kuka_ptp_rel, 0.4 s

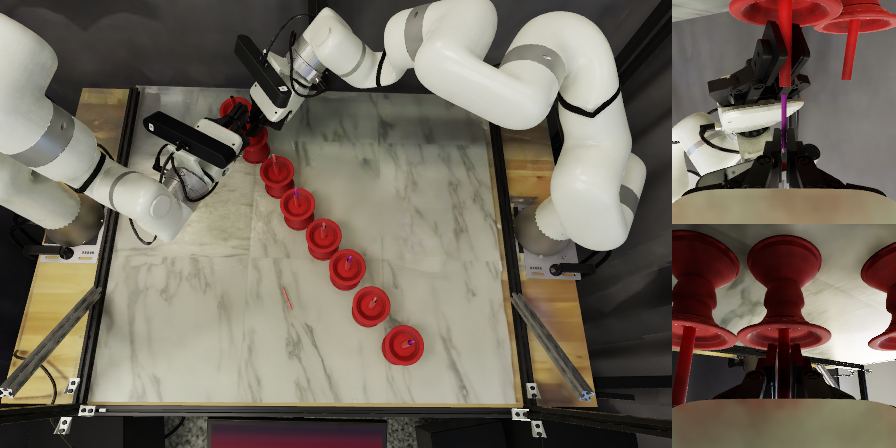R joints -27 42 -92 71 49 -113, 196 143 97, -46 64 -62, -81 -58 0, 11. L joints -9 1 -20 107 84 -162, 186 149 179, 89 -46 0, 46 89 0, 4. Camera -341 -27 947, 35 -3 -94, 1 -100 3

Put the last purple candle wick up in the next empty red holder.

R: GRIP(7.6)
L: PTP_REL {A1 -0.22, A2 0.60, A3 -0.08, A4 -0.17, A5 0.23, A6 -0.50}
L: GRIP(0.7)
